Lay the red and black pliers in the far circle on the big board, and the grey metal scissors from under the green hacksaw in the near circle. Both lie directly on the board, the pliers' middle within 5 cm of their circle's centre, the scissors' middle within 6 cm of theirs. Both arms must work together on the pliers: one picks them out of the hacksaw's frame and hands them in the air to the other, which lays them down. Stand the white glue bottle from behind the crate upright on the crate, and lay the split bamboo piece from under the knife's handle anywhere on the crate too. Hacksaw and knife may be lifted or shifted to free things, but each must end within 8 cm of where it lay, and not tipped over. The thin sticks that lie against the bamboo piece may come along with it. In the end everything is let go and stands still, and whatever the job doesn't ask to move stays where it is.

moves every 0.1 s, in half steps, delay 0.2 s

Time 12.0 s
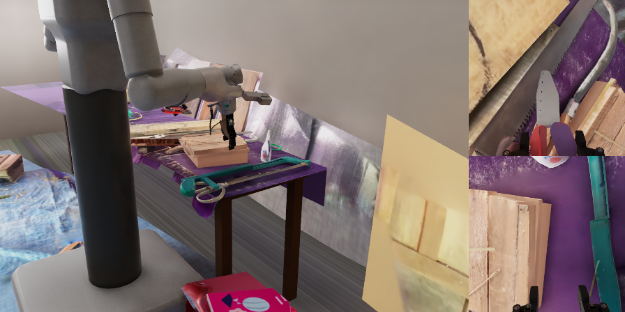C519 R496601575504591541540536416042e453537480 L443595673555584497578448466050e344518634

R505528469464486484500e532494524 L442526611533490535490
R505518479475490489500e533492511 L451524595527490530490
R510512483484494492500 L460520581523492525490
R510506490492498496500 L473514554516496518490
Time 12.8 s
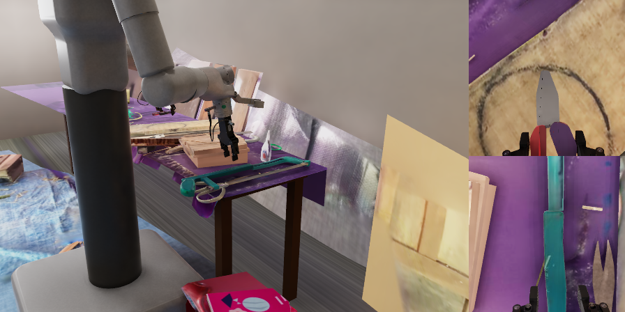C519 R497609566514599509553500415042e459537487 L425604704520593531593493464050e353518639

R506500495 L498498504
R503500498
hold
L498498504
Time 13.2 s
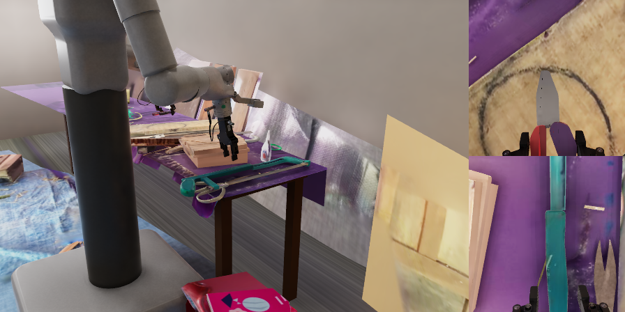C519 R497609566515599509554500416042e461536486 L425604705519593531593493464050e353519638

hold
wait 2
R499516498 L498514501
R499530498 L499530498
R499548496 L499550496
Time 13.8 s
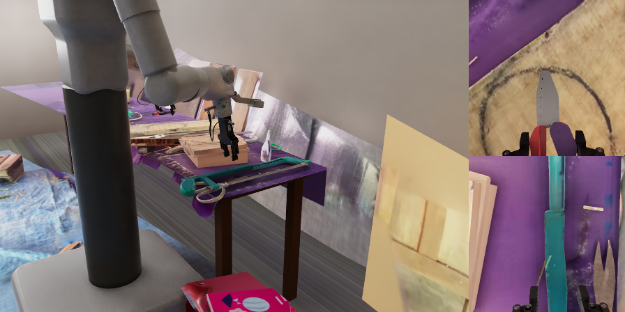C519 R498609566515598509553500416042e461536486 L425604705519593532593493464050e354519638

R502560496 L500560493
R501552494 L499548496
R500538497 L500534497
R500518503500500500460 L501514502500498500519
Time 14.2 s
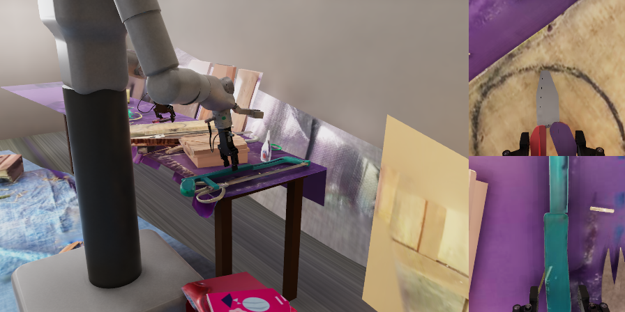C519 R498619565515598509553500415042e462536487 L425614705519593532593493464050e357521637

R498506504500500500460 L502506499498498501519
R500500503502500499471 L502500499500500500517
R500500503502500499472 L500502497500500500505
R498500501500498500472
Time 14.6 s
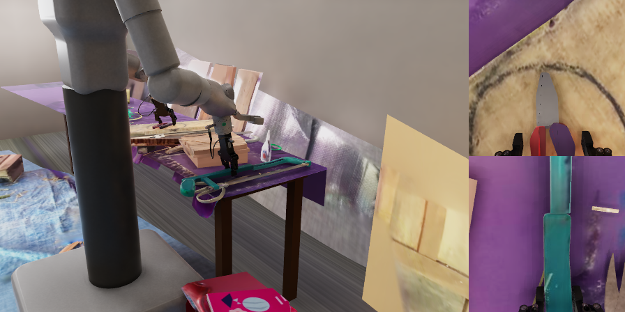C519 R498623565515598509553500415030e462536488 L425616705519593532593494464065e359522637

hold
hold
hold
hold
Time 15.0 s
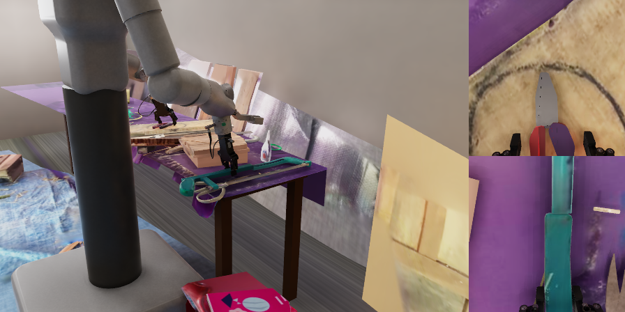C519 R497623565515598509554500416029e462536488 L425617705519593532593494464068e358522637

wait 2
R500486500 L499488498
R500472500 L500476500
R504454502 L502442499
R508444497 L504418492
R527458476 L515416467502510499500
R544476455 L524426441500518500500
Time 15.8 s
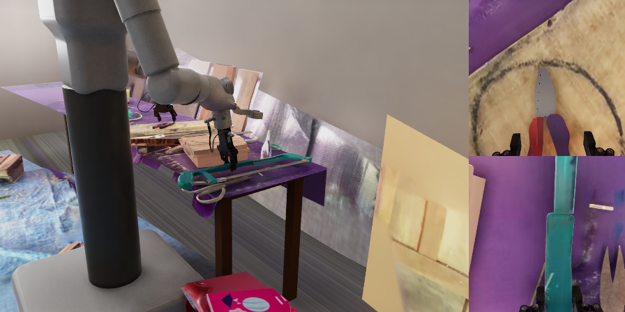C519 R497616565514599508554499416029e462535486 L425609703518593531593494465068e355521637

R566490427 L533456407501526502460
R573496417 L542476388502532503460
R580498410e548460433 L544496369500534503469
R582498408e550454436 L545500368498534501488e494524472
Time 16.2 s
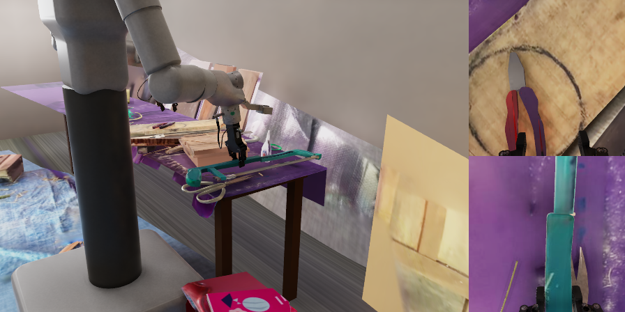C519 R506612556514599510555501416029e465533478 L430597689521593530588495453047e348519636

R583496413 L544502369500534503500e503530470
R578494416 L548500369498532501500
R555494443 L548498369500532503500
R541494461 L547500367500532503500
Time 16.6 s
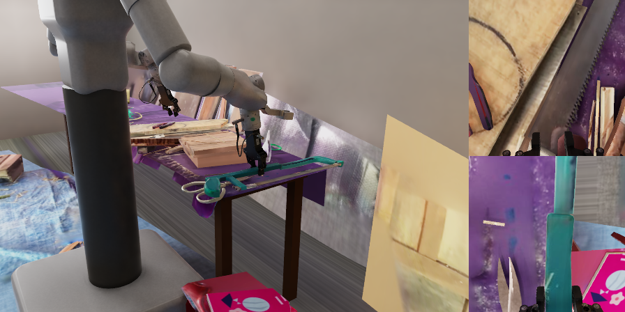C519 R519613539514599510555501416029e473525467 L439597664525594524575497434026e347523631

R519496486e523478488 L550498368498532501500
R511496495e521480492 L549496370498534501500
R510494497 L549496370498534501500
R510494500 L550496372498532501500
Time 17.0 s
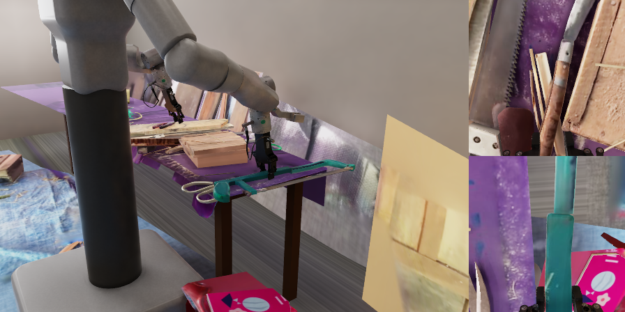C519 R525613532514599509554500416029e477521463 L448597637527595518558499419026e352528627

R504496502 L549496370498532501500
R504498502 L551496369500532500500e564520483
R504498502e515486497 L549496370501532502500e572516487
R504498502e518484497 L547496374501534502500
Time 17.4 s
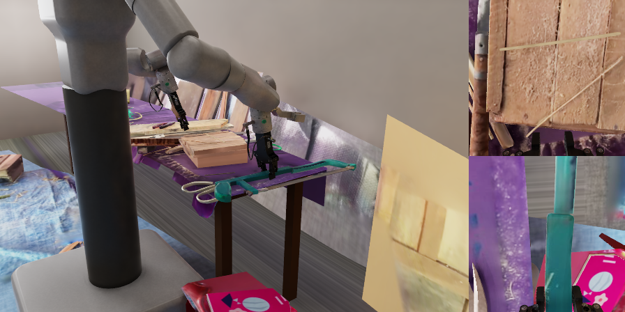C519 R525612532514599509554500416029e478520463 L457597611529595511538499408026e362535621

R510494500 L550496372500534503500
R510494503 L549498373500532503500
R506496501 L545504371498532501500e589500473
R504496499 L541510376501532502500e591492479
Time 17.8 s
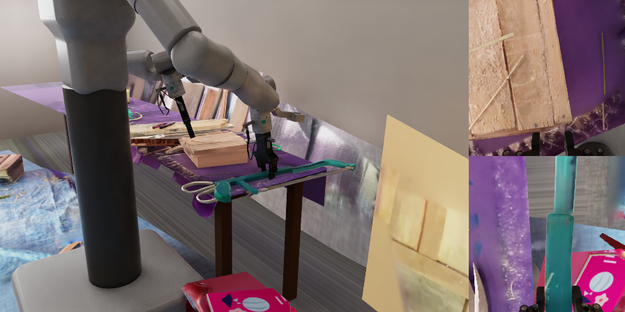C519 R525612532514599509554500416029e480518463 L466597585528596505516500401026e376538615

R506496501 L534524394503528500500
R504498502 L528536396500526500500
R504498502e510490497 L515548412501520502500
R504498502e512488499 L511550423501518502500e555486477
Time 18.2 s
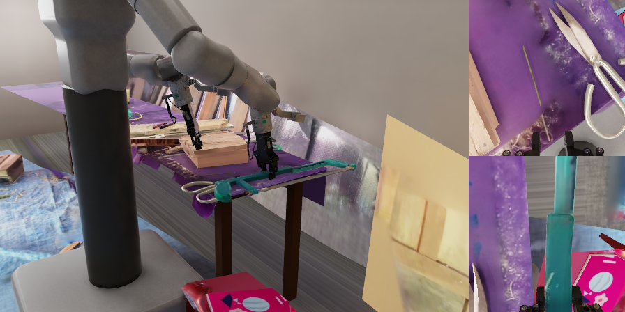C519 R526612532514599509554500416029e480518463 L473601561528596498495499400026e392538609

R507494500 L505538449501512502500e547484493
R508494501 L505524476504508499500
R504496502 L504510492
R505496504 L502504496
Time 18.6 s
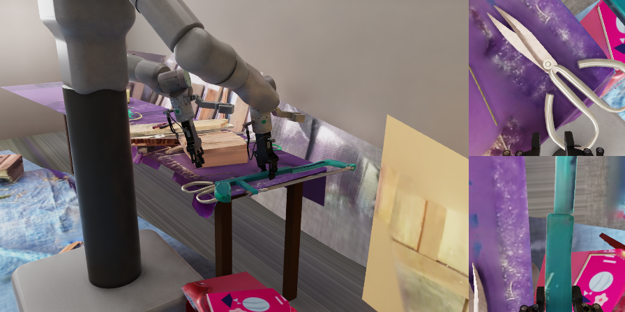C519 R525612532514599509554500416029e481516462 L474609547527596495485499401026e401536604

R504496502
R504496502
R504498502
R504498502
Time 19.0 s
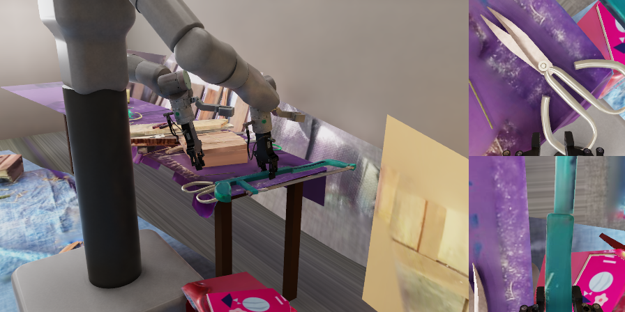C519 R526612532515599509554500416029e481516462 L475610546527596496484500401026e402536603

R504498502
R504496502
R504496502
R504498502
R504498502
R504498502
R504496502
R502498503
R502498503
R502498503
R504498502
R504498502
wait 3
L504510502
L510522503
L516542505
L524556505
L517550507
L509538506500502500500
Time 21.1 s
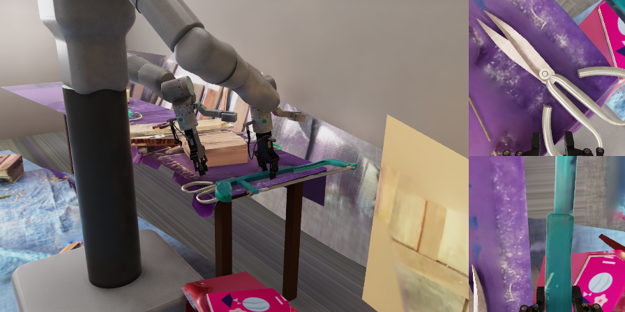C519 R526612532515598509554499416029e481516462 L478616546527596495483500401026e404535602

L502528503
L499524506
L498514501501500502474
L499504498501500502474
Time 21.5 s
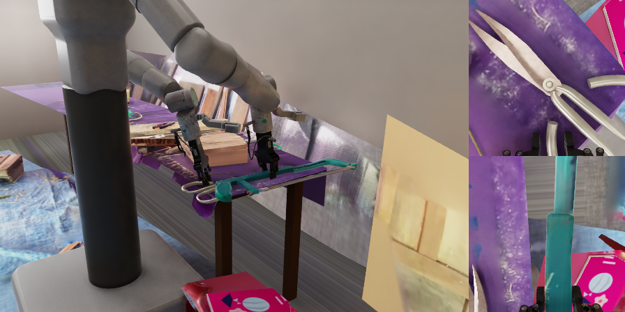C519 R526612532515598509554499416029e481516462 L479623547527596494483499402026e407534601

L499500498500500500486
L500500500500500500489
L499500498500500500489
L499500498500500500489
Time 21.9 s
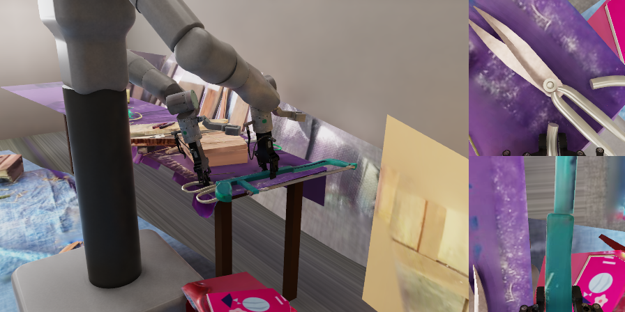C519 R526612532515598509554499416029e481516462 L479625547527596495483500402012e407534600

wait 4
L500486500
L500474500
L496446505
L491426514
L487402527
L481386536
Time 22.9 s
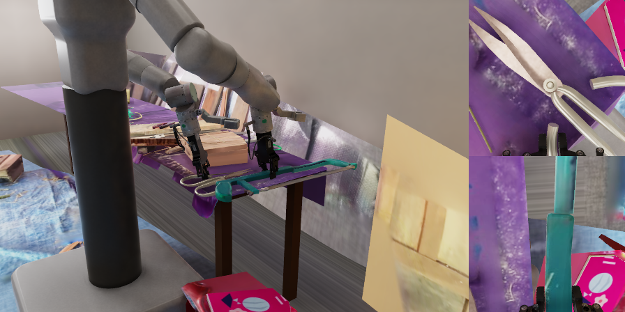C519 R526612532515598509554500416029e481516462 L478617548526596496482501402012e405534603

L476404562496492498490
L469430584496486498490e459480584
Re509492499 L460468615497482500490e449468604
Re509490499 L463486633500480497490
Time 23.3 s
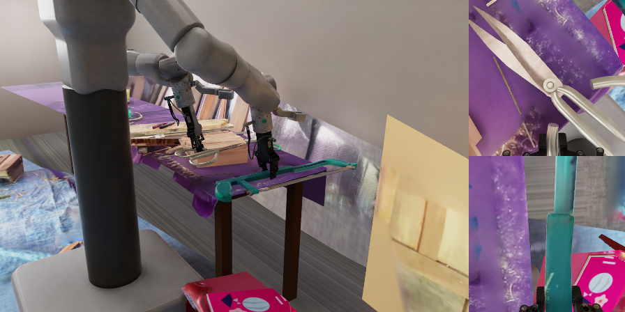C519 R526612532515598509554500416029e482516462 L473598557526596495486499401012e397534612

R501498494 L455500639500478500490
R501498494 L453500633497478500490
R492502506 L454500635497478500490e421448575
R483504515 L453500636498478501490e422442566
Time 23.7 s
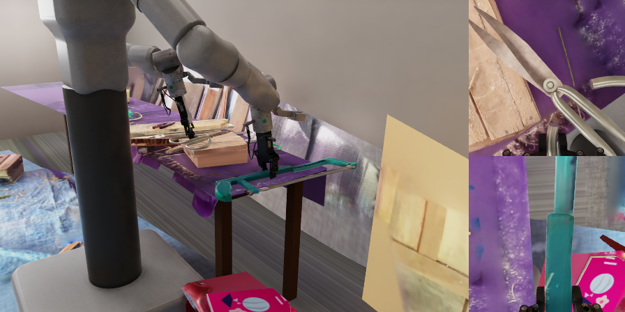C519 R526612533515598510554500416029e482516463 L464596582527596497500497400012e384528630

R462506540 L447498635498478501490
R445508557 L442498631498478501490
R428512574 L431502627500476500490
R423514581 L425502621500476500490
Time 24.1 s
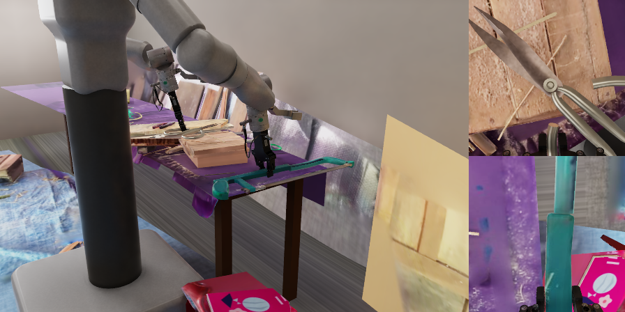C519 R523612537516598508553498415029e482518465 L454597608527596498515494401012e368517642

R419512583 L413504615498478501490
R419512583 L408504611498480501490
R426512578 L400506604500480503490e422428502
R433512571 L395506601500480503490e430428499
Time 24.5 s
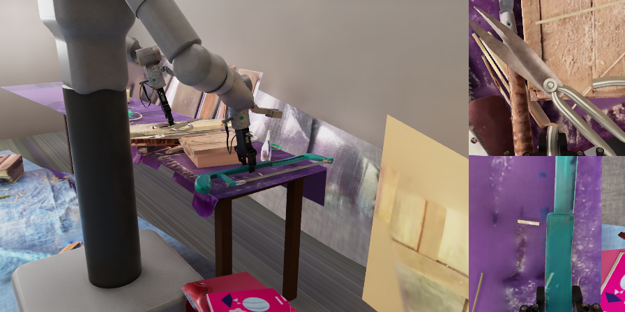C519 R510614552516598509553499415029e478525474 L439598630527596500530492405012e351504647

R453506551e474524539 L387508592500480503490
R467504533e479516525 L380508587500480503490
R482504513 L377510582500480503490
R491504501 L373510580501482504490
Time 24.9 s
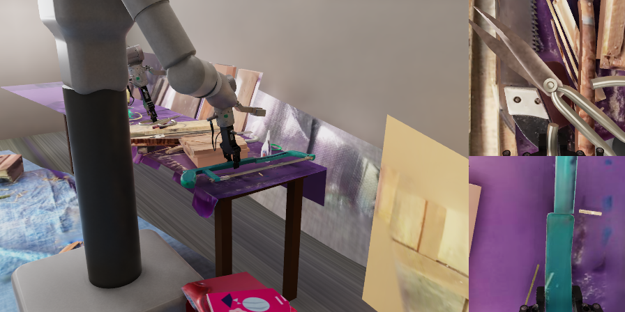C519 R499616564515598509554499416029e473530483 L419599648527596502543490410012e338489648

R496502498 L372510578499482506490
R496502498 L374510579499480506490
R496502498 L374510579498480504490
R496502498 L375510576500482503490
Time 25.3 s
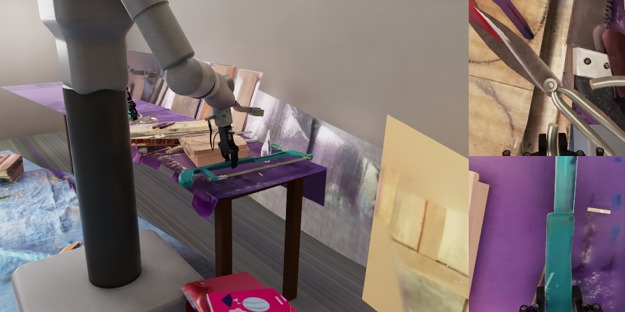C519 R498616566515598509554500416029e472531485 L395601663526597504554488417012e333475647

R496502498 L387508569501484504490
L403506558500484503490
L436502541500490503490
L455500530500494503490
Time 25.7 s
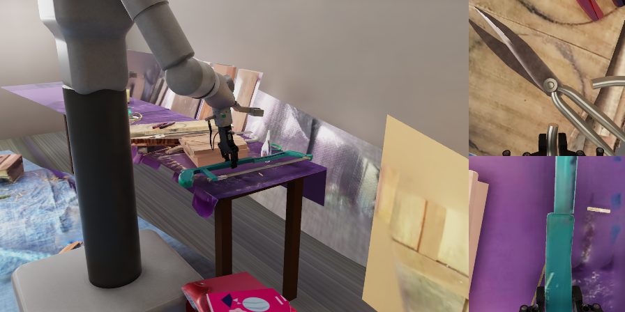C519 R498616565515598509554500416029e472531485 L373603677525597505564488424012e332469646

L483498515
L493500507
hold
hold
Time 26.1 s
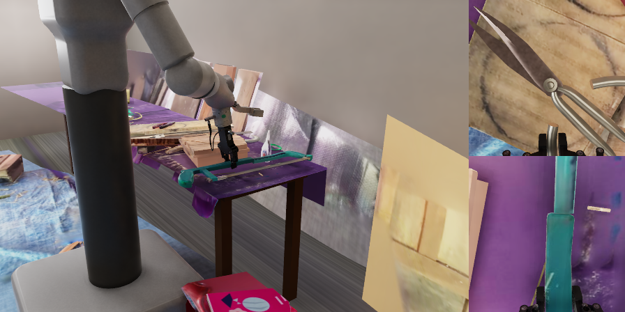C519 R498616565515598509554499416029e472531485 L366603681523597505567488427012e332469646

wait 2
R500508500 L501508502
R500518500502502499490 L501516502
R500526500 L500536497
R499528498 L499552498
R500526500502500499490 L500552497
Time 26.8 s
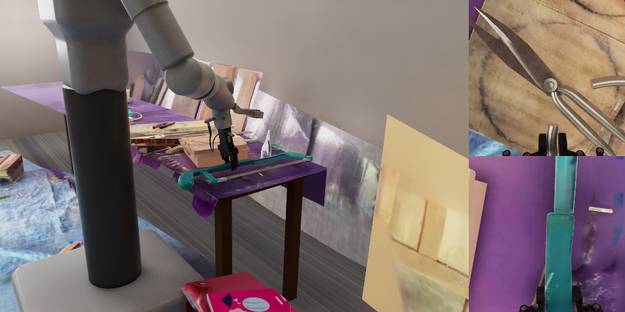C519 R498618565516598510553500415029e472531485 L366606682524597506567488427012e332472646

R501524502 L500542497
R500514500 L500528500
R500504500 L500520500
R500500500500500500514 L500510500503500500516
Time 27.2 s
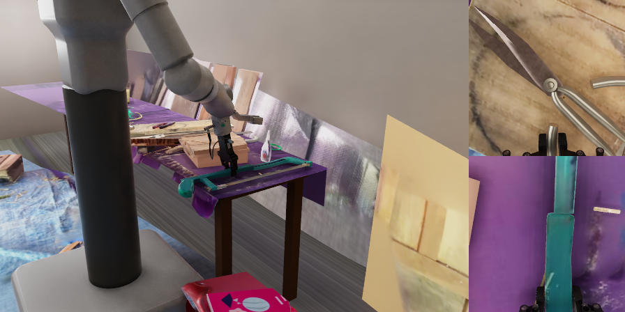C519 R497623565516598510553500415029e471531486 L366615681523597505567488427012e333480646

R500500500500500500514 L500504500502500499516
R501500502500500500513 L500500497500500500513
R502502499
hold
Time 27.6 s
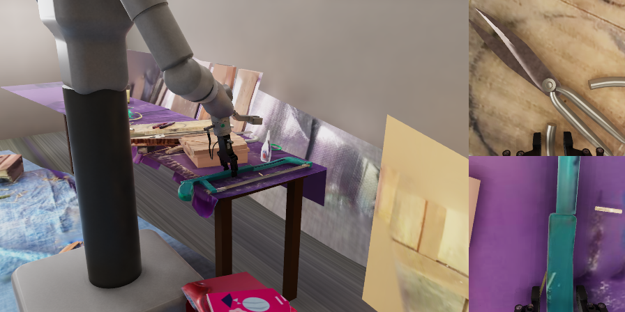C519 R497623566516598511553500415040e471531486 L366617681524597506567488427025e333482646

hold
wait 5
R500488500 L500488500
R500476500 L500476500
R503448500 L503448500
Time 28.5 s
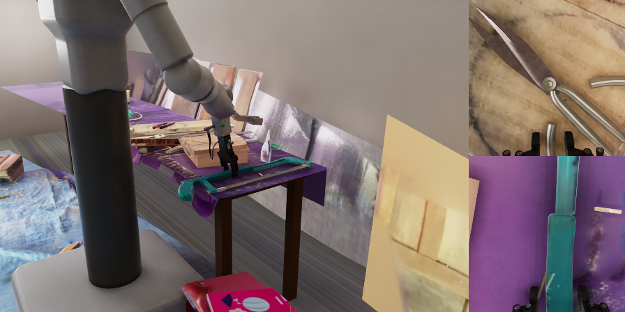C519 R497623566516598510553500415042e471531486 L366616681524597506567488427026e333481646

R503428498 L507426500
R517416513 L534432495
R525416521503498498500 L562450490
R546426543510484490500 L602478478500498497500
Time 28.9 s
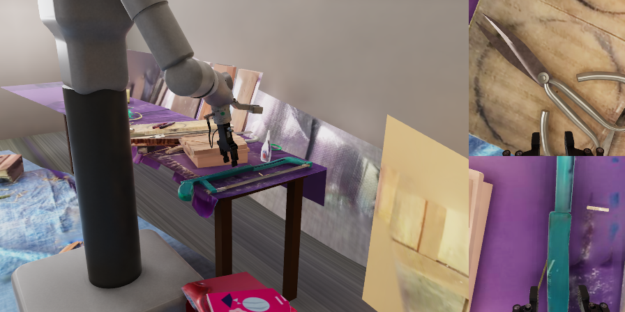C519 R497612566516598510553500415042e473530484 L367606681523597506568489427026e332473646

R557440555517472485500 L624496477
R567458558518470484500 L644506467499498496500
R571472560515472484500 L648506469
R571478560514474485500 L650506468500498493500
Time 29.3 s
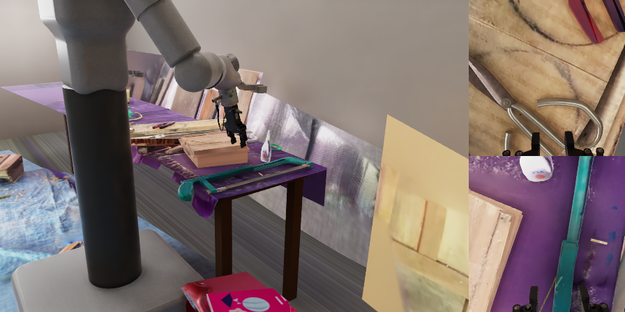C519 R506599575519596521565504424042e478527485 L385603677521598508569491429026e333474647

R570478563514474485500 L650506468500498493500
R572478559512476486500 L647506467499498496500
R570478555512478486500 L646506470
R554482540509484489500 L646506470499496496500e573604484
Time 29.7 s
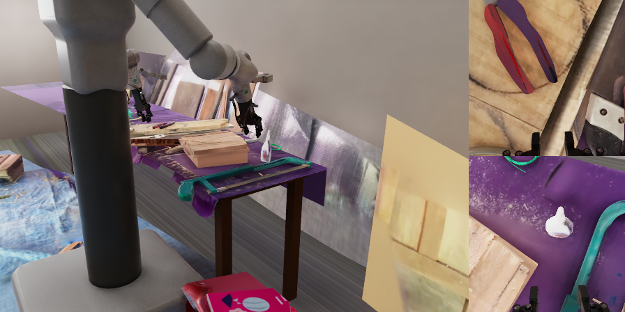C519 R518595589523590536579505439042e486521489 L412605670521597508571491430026e339491647

R535488524505490494500 L646506470499496496500e584600479
R515494511 L644506467499496496500
R508496504 L641506469500496497500
L626504473
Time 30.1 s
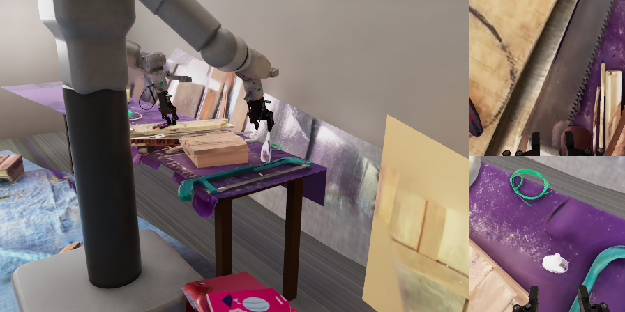C519 R527592596524587544585503448042e491516493 L439607665521597509572491431026e355509645

L607504474498498497500
L571504488
L546502492
L519502499
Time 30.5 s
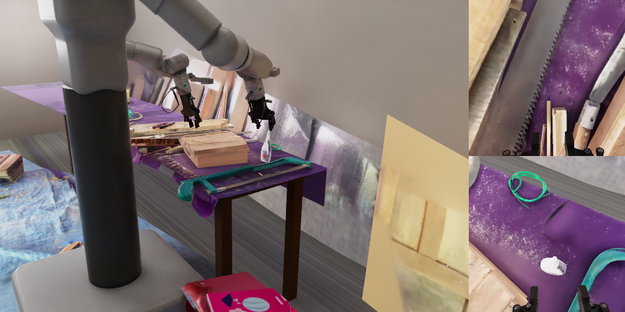C519 R527592596524587544585503448042e491516493 L461608660523597509573489433026e372519641

L507500500
hold
hold
hold
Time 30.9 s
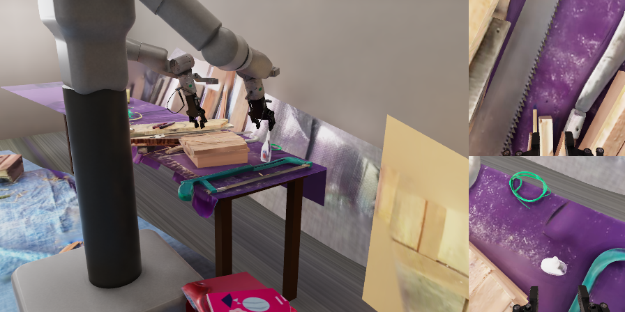C519 R527592596524587544585503448042e491516493 L465608659523597509573489433026e377520640

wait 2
R502510506500500500494 L502510499
R504520509500500500494 L499520498502498499500
R509538519 L496536495
R513550525499498498500 L495550494
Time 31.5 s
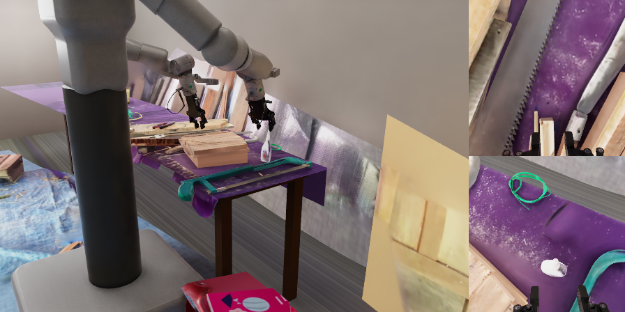C519 R528593597524587544585503448039e491516495 L466609659523597510573489433026e377520640

R513552525 L494546492
R513548525 L494536495
R510536520 L495532496
R506528515 L495532496
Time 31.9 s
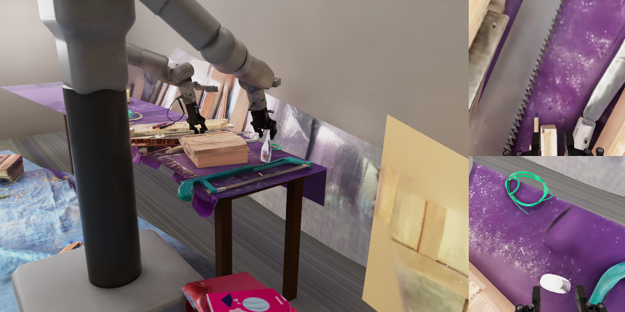C519 R530603602524586544586502449037e490517502 L465617659523597510574489433026e379522638

R504514509 L495528494
R501504502 L496526495
R500498500500500500464 L498516497498500501474
R500500500500500500464 L498506497498500501474
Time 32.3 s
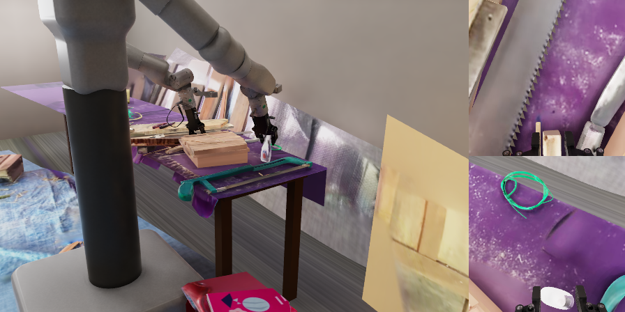C519 R531607604524587544586502449037e489517509 L465622658523597510574489433026e380523637

R502500499500500500476 L500500497500500500482
R502500499500502500477 L500500497500500500482
R502500499500502500477 L500500497500500500482
hold
